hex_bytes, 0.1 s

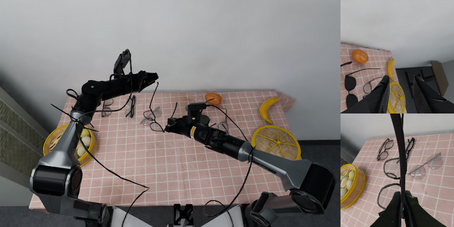R -4 671 418, -61 50 61, 79 46 41, 4. L -69 542 519, 78 29 56, 49 -84 -25, 26. Camera 923, -1 83 56, 100 1 0

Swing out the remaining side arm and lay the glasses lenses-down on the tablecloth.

8037A583386B842800FEA76D79A76F89284684ABBC
